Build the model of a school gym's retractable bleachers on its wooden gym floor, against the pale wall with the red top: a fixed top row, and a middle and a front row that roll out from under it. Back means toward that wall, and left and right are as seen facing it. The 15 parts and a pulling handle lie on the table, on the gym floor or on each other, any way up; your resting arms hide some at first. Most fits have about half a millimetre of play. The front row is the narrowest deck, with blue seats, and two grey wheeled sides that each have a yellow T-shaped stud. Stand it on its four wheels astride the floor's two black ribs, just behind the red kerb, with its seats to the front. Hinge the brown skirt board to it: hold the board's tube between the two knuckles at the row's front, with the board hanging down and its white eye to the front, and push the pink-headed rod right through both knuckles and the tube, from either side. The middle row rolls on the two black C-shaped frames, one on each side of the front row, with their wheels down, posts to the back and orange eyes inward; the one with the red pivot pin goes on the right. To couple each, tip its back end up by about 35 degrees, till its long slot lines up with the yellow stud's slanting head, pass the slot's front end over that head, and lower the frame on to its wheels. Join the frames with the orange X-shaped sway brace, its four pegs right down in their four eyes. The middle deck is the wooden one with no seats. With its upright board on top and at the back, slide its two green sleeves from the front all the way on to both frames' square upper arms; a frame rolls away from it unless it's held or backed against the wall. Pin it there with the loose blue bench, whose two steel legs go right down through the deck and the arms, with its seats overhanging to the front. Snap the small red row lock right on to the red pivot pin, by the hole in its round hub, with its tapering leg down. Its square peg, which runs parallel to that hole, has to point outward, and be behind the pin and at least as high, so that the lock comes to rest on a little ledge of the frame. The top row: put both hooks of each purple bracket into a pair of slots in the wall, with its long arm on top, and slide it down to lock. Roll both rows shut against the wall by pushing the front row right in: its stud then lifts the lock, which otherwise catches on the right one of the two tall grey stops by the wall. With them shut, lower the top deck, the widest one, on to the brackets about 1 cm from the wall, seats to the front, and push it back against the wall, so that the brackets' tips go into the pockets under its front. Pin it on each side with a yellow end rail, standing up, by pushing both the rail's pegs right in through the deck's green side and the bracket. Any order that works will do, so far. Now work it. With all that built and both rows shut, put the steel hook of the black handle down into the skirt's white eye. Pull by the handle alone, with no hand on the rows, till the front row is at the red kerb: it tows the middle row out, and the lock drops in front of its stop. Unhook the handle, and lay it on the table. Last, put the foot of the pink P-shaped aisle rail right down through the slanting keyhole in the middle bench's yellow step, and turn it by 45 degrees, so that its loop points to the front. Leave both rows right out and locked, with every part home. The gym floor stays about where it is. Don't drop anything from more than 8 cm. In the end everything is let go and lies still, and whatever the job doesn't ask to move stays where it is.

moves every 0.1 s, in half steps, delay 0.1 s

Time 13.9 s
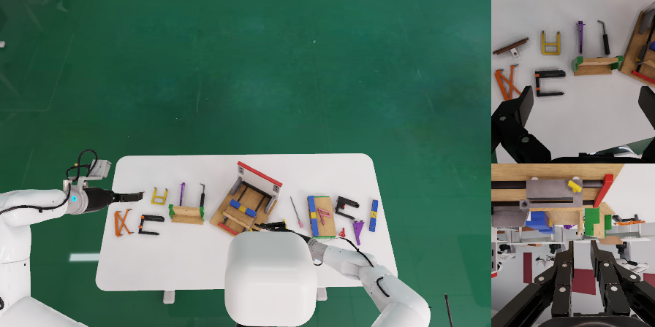C561 R512821351424547544450501413018e606736266 L411760359525587544597480485103e381684266

R491512505
R490510506
R490506503499500498500e493498509
R494500501e500494507
R499496503
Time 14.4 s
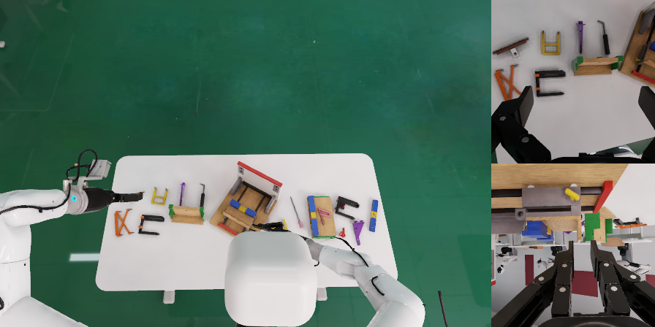C561 R510824351424548544450500414018e604737268 L411760359525587544597480485103e381684266

R503498505
R505500504
R505500504
hold
hold
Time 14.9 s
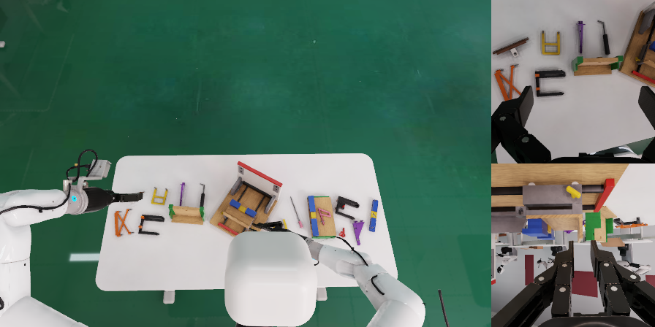C561 R510823352424548545449501414018e603737269 L411760359525587544597480485103e381684266

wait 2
R480510510
R459520522
R451520520
R457514514
R468510510
R475506505
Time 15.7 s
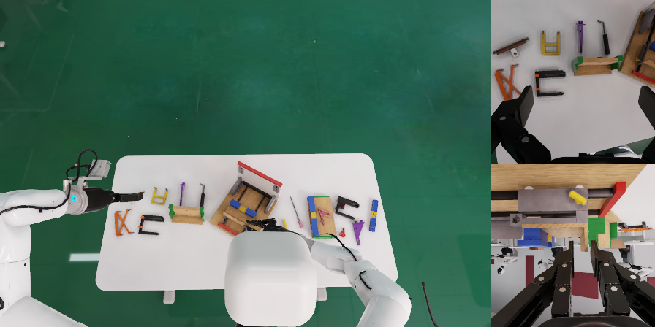C561 R504828357425548545449501414018e597740272 L411760359525587544597480485103e381684266

R480506505
R484506505
R487502501
R488500500
R493500500501500502482
